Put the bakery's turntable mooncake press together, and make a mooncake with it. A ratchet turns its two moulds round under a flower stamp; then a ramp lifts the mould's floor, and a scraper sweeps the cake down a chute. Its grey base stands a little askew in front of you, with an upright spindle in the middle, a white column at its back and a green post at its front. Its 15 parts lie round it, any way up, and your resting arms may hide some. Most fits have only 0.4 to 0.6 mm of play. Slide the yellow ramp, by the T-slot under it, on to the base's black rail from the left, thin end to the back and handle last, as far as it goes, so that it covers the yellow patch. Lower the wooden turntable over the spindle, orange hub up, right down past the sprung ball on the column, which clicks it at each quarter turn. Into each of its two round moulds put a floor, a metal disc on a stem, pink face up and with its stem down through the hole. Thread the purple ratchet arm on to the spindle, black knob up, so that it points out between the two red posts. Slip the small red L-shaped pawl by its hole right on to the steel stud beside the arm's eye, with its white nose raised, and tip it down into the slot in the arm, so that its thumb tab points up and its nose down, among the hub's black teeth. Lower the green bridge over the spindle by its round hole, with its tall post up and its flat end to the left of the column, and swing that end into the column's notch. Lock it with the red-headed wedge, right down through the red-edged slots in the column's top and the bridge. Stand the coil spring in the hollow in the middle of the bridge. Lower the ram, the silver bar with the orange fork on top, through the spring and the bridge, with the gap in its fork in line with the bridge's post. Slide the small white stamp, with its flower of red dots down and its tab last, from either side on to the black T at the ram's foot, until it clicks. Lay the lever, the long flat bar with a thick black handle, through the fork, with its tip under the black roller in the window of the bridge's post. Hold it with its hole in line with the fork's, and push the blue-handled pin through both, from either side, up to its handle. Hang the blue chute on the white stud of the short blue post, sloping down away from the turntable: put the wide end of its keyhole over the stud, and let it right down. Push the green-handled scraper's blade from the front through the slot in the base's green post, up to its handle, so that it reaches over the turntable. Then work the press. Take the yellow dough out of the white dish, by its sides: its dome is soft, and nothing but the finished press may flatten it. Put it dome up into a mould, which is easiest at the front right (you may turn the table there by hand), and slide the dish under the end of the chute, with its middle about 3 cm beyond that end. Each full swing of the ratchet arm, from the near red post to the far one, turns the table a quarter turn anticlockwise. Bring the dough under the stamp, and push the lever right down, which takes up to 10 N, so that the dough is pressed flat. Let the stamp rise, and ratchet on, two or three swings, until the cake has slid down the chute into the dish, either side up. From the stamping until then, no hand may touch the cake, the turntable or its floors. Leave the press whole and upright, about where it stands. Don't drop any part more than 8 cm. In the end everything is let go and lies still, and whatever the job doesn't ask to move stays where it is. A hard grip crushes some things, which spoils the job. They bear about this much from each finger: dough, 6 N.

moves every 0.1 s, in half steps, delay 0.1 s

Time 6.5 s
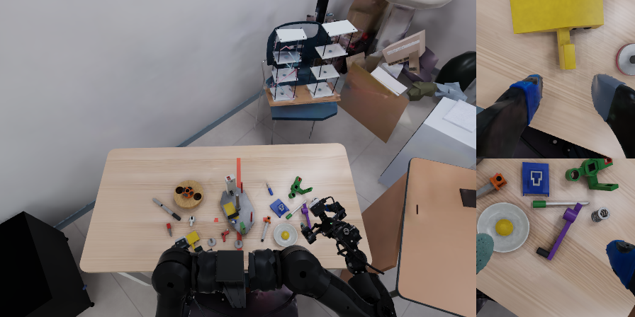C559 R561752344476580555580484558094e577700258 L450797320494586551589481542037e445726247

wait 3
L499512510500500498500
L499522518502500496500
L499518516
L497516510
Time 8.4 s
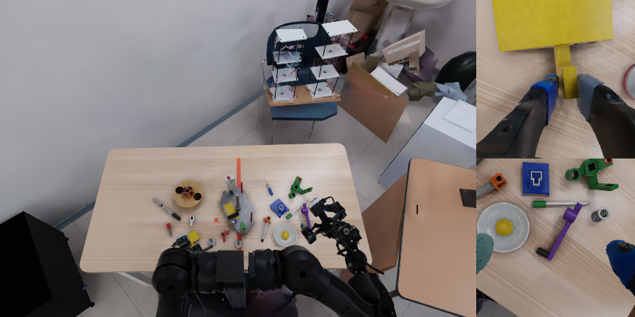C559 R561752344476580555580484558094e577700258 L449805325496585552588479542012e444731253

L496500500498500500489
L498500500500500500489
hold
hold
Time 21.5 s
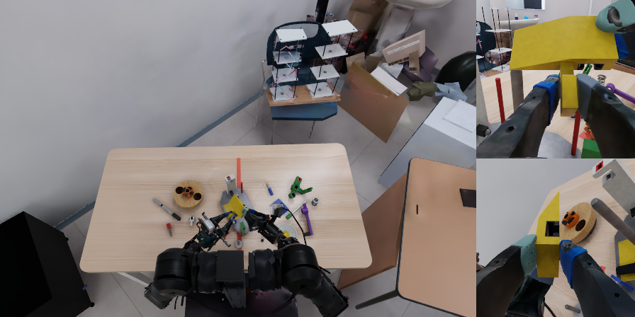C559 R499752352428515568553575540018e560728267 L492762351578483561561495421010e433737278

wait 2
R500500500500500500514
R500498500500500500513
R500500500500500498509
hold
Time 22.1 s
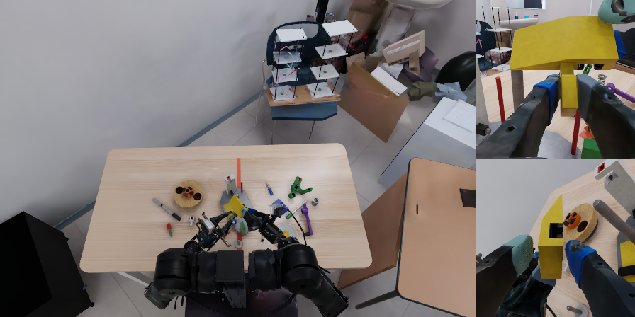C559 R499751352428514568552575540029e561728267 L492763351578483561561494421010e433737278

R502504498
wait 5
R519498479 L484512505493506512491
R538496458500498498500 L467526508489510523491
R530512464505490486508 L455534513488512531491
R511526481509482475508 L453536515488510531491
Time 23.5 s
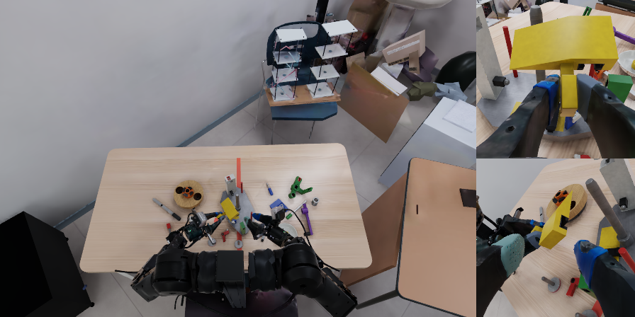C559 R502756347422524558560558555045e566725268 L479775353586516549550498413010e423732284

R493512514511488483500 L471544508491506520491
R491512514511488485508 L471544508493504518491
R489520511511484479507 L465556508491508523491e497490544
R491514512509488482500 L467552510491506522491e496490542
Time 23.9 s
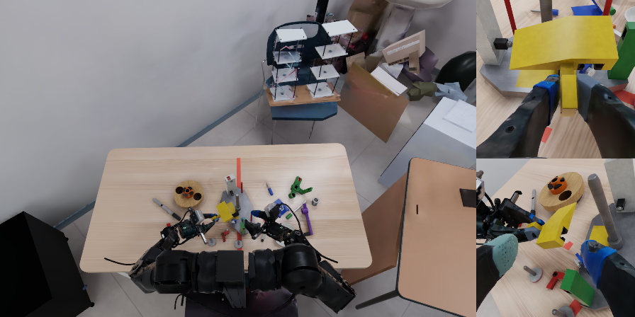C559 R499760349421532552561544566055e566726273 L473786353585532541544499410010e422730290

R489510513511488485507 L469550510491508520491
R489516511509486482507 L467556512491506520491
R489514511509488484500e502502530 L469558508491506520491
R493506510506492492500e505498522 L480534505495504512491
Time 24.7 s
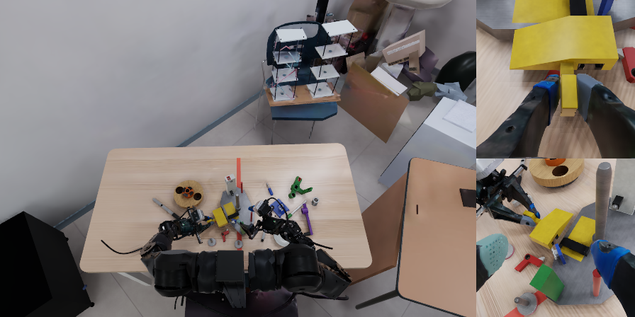C559 R496767352422546543556520580070e565728282 L467802355580551531538497407010e428731303

R489516511509486482514 L492502504
R489514511509488482508 L492502504
R491504510506492492500e503496522 L492502504
R492506508504492494500e505496522 L494502504
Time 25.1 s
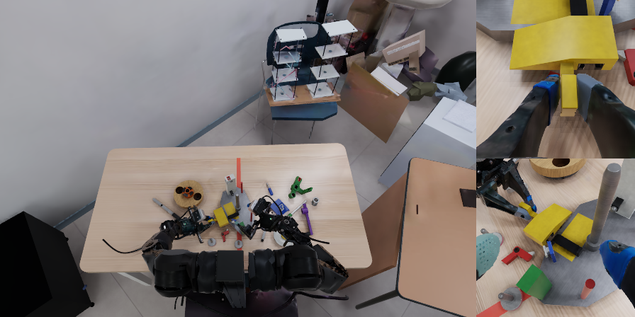C559 R494769353424551539551510586083e564729286 L467802355580551531537497407010e428730305

R495510510507492488500 L496500502
R497510512509492486500
R495510510507492486500
R494508508505492490500
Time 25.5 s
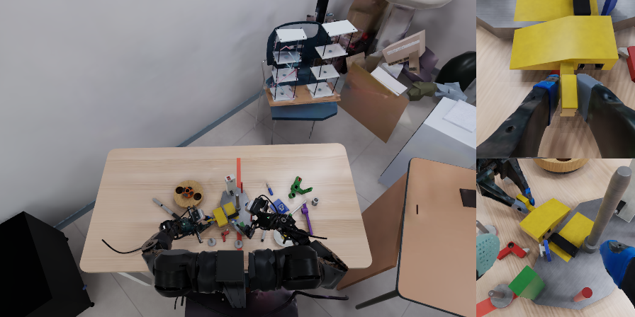C559 R493772354426556537546503588083e564729289 L466803356580552531538498407010e428730305

R494502506502496496500
R496500504 Le500496508
Le500496508
hold
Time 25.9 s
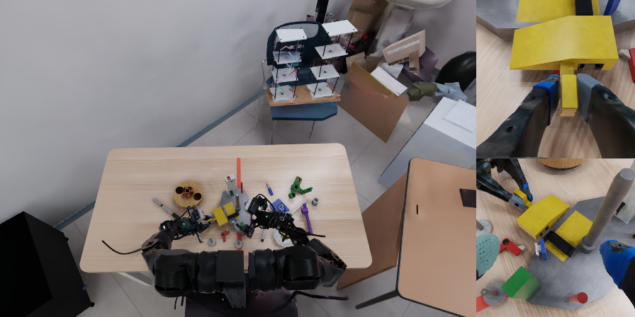C559 R493772355427557537545500589083e564729291 L466803356580552532538498408010e428730305

hold
hold
hold
hold
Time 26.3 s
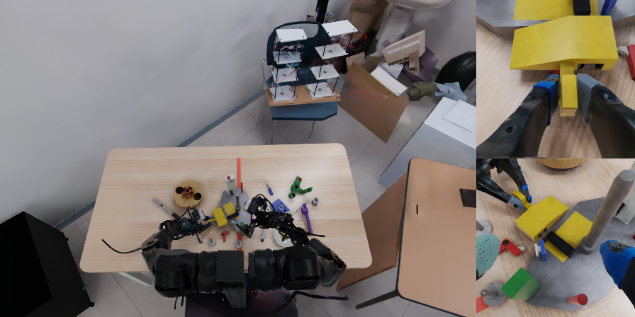C559 R492772355427557537545500589083e564729291 L466803356580552531538498407010e428730305

hold
hold
hold
L502498502
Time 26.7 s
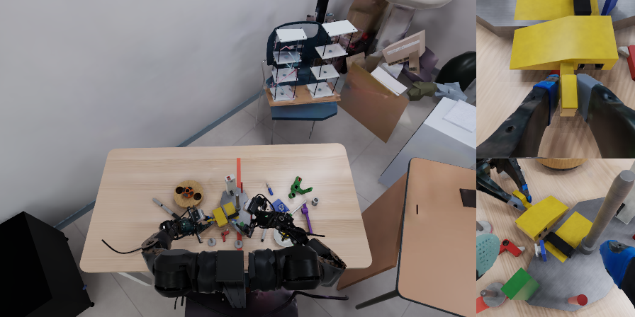C559 R492772355427557537545500589083e564729291 L466803356579552531538498407010e427730306

L504498502500498500491
hold
hold
hold
hold
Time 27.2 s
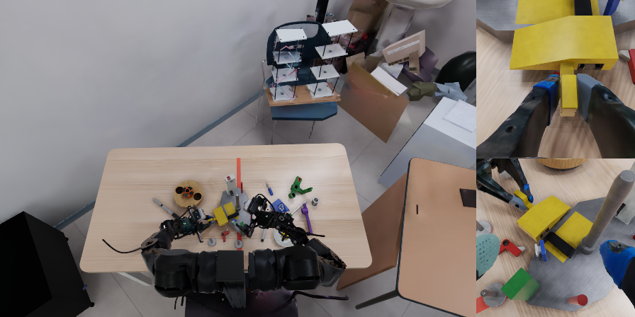C559 R492772355427557536545500590083e563729291 L467802356579552532538498408010e427730305

hold
L506500500
L512498503500498502491
L514500505
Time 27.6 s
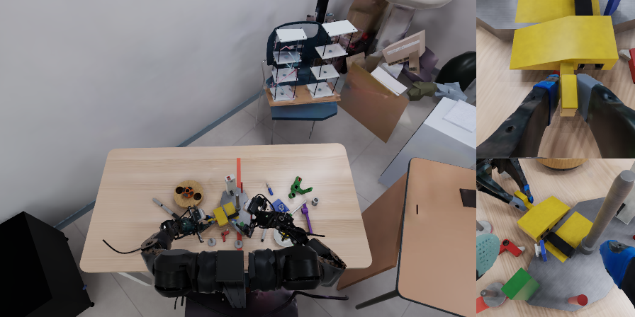C559 R492772355427557536545500590083e563729291 L467803356579553532539498408010e427730305

L514502505
L512502507
L512500509
L510500507
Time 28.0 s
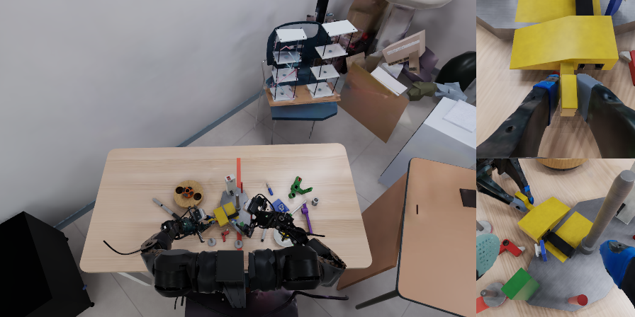C559 R492772355427557536545500590083e563729291 L467803356579553532540497408010e427730305

L510502505
L510502505
L510502505
L510500505
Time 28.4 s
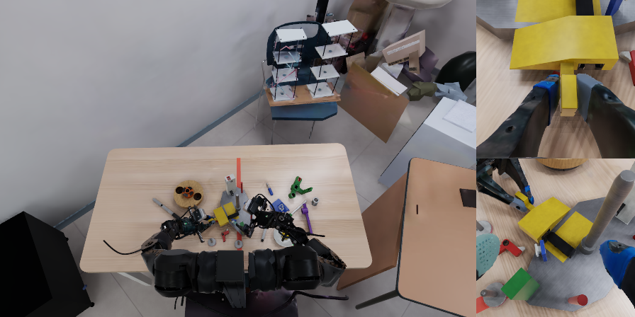C559 R492772355427557536545500590083e563729291 L467803356579553532540497408010e427730305

L510500505
L510500505
L510500505
L510502505
L510502505
L506498502
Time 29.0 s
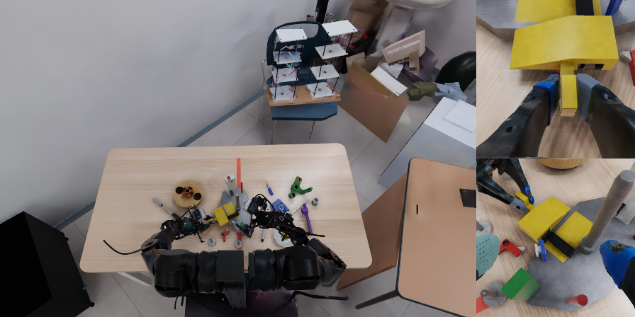C559 R492772355427557536545500590083e563729291 L467803356579553532540497408010e427730305

L500496502
L494496500502500502491
L492494498
L494496498
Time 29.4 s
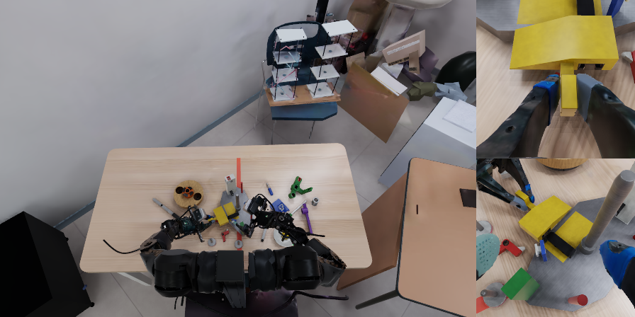C559 R492772355427557536545500590083e563729291 L467802357578553533539499408010e426729305

hold
hold
hold
L510498501
L514498503
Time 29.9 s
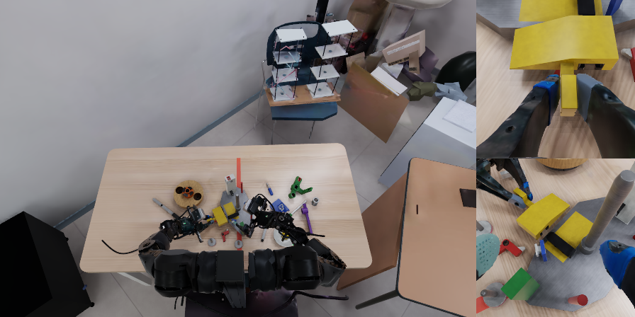C559 R492772355427557536545500590084e563729291 L466802356578554533540499408010e425729304

L516498503
L510500503
L512502503
L510506503502502500491
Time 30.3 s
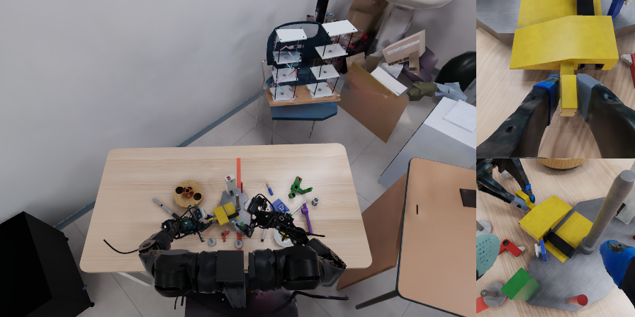C559 R492772355427557536545500590084e563729291 L468802357578554533540499408010e426729304

L506506504
L504502506
L504502502
L504502500500500500491
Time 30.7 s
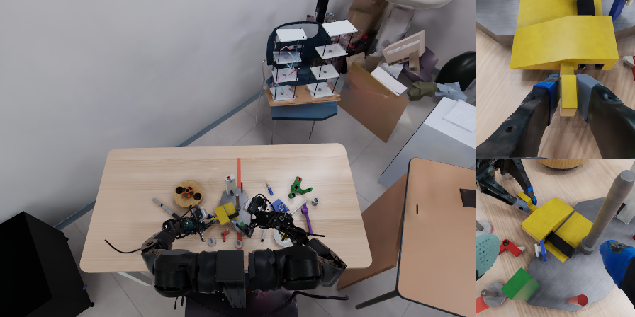C559 R492772355427557536545500590084e563729291 L468802357578553533539499408010e427730305

L504502500
L504502500
L504502500
L504502500
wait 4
L506500502500498502491
L512500503500496502491
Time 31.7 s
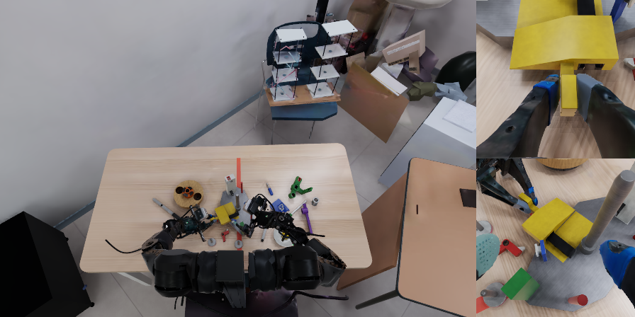C559 R492772355427557536545500590084e563729291 L469803357578553533540499408010e428730305

L506500502
L504500504
L508500504
L514502505500502502491
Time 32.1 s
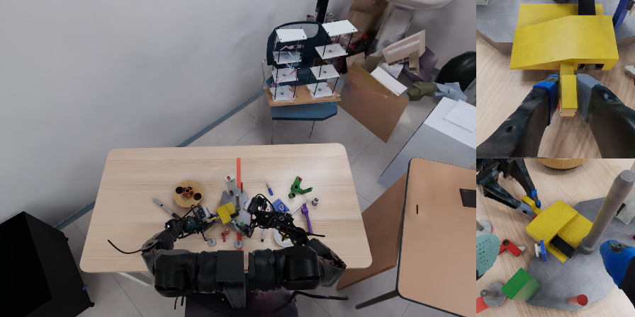C559 R492772355427557536545500590084e563729291 L471802358577553534541499409010e428730305

L510502505
L510502505
L512500505
L512500505500502500491
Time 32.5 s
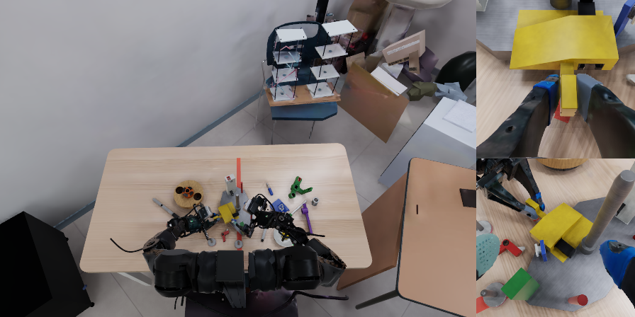C559 R492772355427557536545500590084e563729291 L473802359577553534540499409010e429730306

L512502505e507496514
L514500507
L510502505500504502491
L512500507
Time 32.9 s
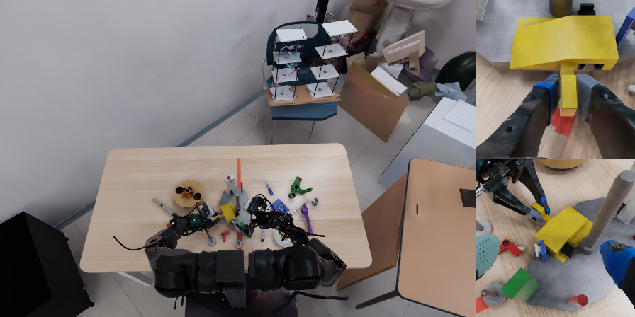C559 R492772355427557536545500590084e563729291 L475802360578553533540499408010e430730307

L514498509502500500491
L510498509
L510498509
L514498509
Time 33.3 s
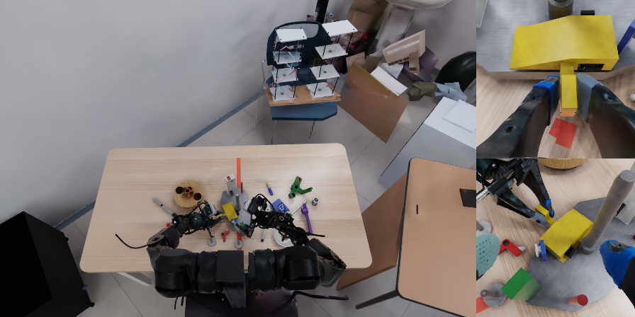C559 R492772355427557536545500590084e563729291 L477802361578554532539499408010e431730309

L510500509
L506500506
L504498504
L504500504
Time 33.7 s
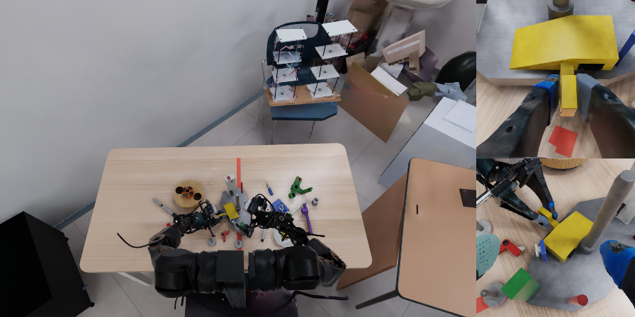C559 R492772355427557536545500590084e563729291 L478802362578554532539499408010e432731309

L504500504
L504500504
L504500504
L504500504
L504498504
L504498504502498500515
L504500504502498500515
L504498502500500498511
L500500496
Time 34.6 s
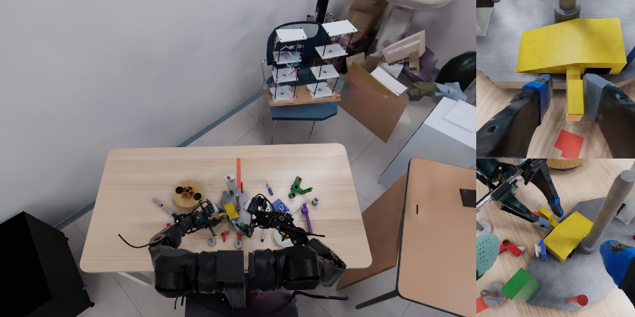C559 R492772355427557536545500590084e563729291 L478802363577554535540501409022e432731309

L502500496
hold
hold
hold
hold
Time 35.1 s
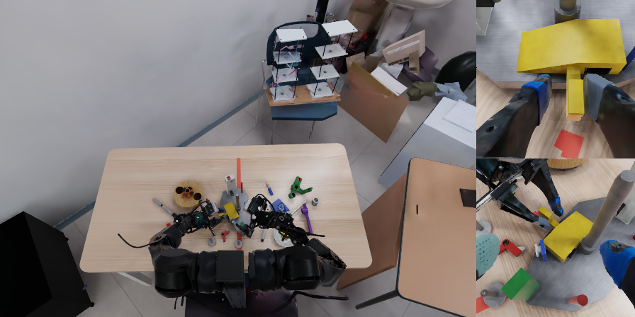C559 R492772355427557536545500590084e563729291 L478802363577553534540500408023e432731309

hold
hold
L479486487
L453470479
L420454497496488508513
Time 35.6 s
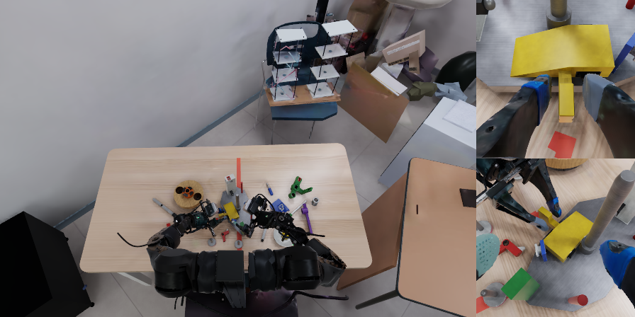C559 R492772355427557536545500590084e563729291 L478800361579552532538499407023e429729308

L401444520491476516513
L418444533493476514523
L432456536493478512517
L438468532491478514508
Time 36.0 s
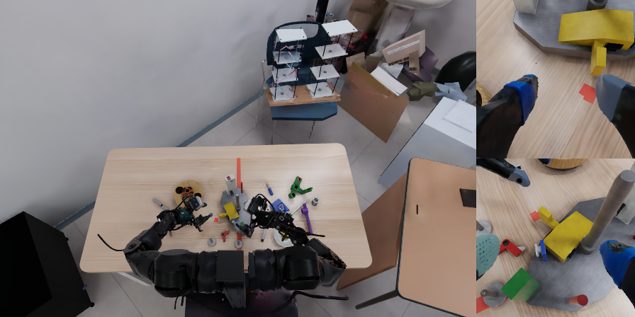C559 R492772355427557536545500590084e563729291 L462791364570560539551496414047e416722302

L430474538491476516517
L425478542493474516516e479468509
L430482538493476514508e483470511
L428496532491478516500
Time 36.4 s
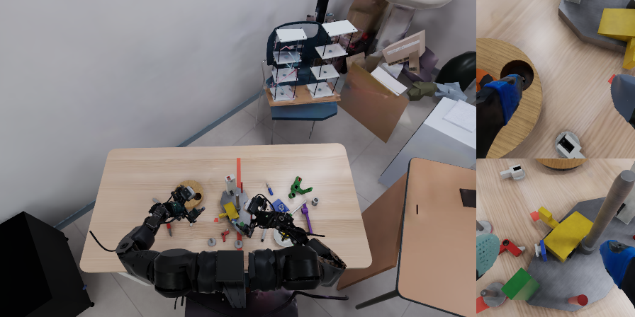C559 R492772355427557536545500590084e563729291 L451785370559568544564495423067e413718302

L432504530491478516500
L436506528493478514500
L448500525495480510500
L461506524496484508500
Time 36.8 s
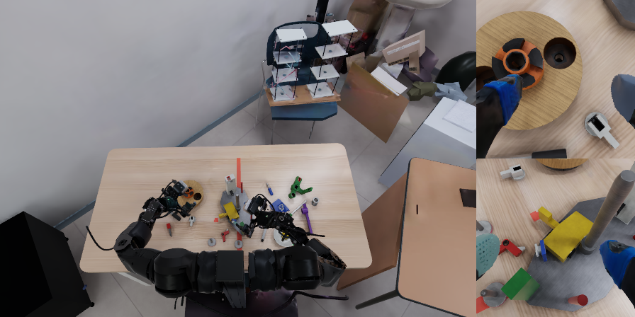C559 R492772355427557536545500590084e563729291 L441786375548575546573496431067e412716304

L469510522498488508500
L473510518498490506500
L475510513498492506500
L475510511498492506500
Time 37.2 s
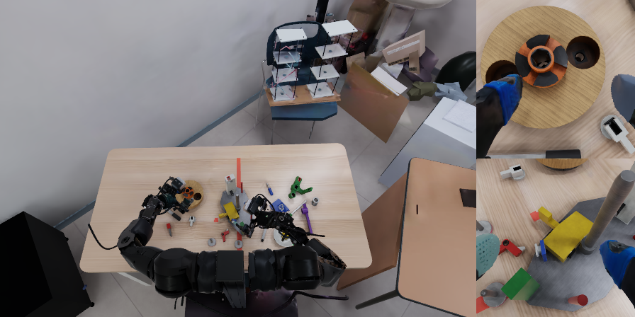C559 R492772355427557536545500590084e563729291 L437787378543576548577496436067e414717307

L477508511498492506500
L477510511496492506500e503492516
L477508511498492506500e503492516
L480506507500494506500
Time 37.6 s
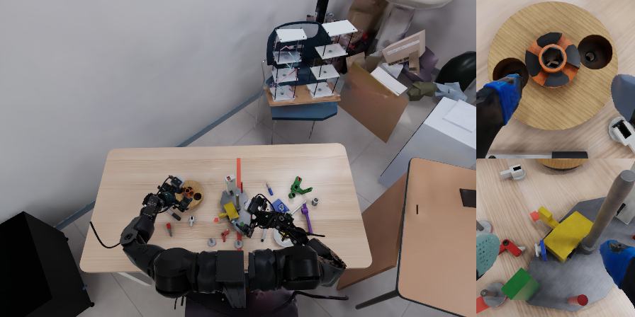C559 R492772355427557536545500590084e563729291 L436788380541578547579496438067e416717309

L482502503
L486502499
L486502501
L484502499
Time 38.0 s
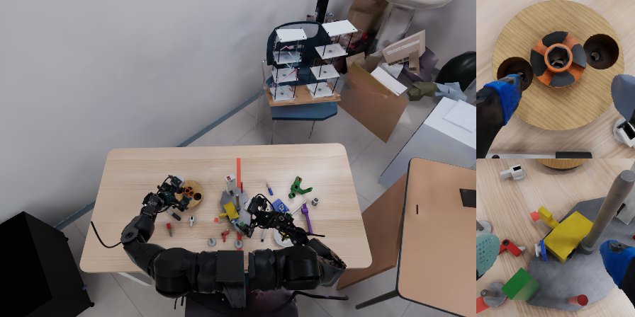C559 R492772355427557536545500590084e563729291 L435789381540578548579497439067e416716310

L486502499
L488500499
L492500500
L494502500
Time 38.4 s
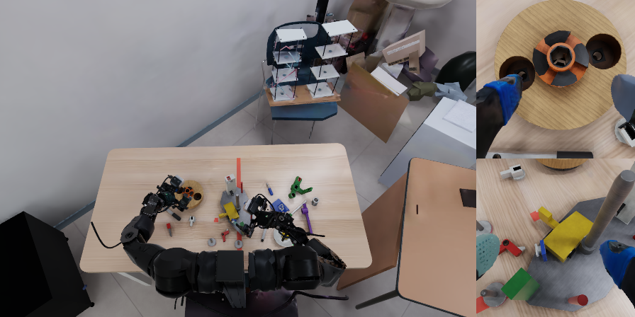C559 R492772355427557536545500590084e563729291 L434789381539578548580498440067e416716310

hold
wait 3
L506510508498502500500
L511518515
L515514513
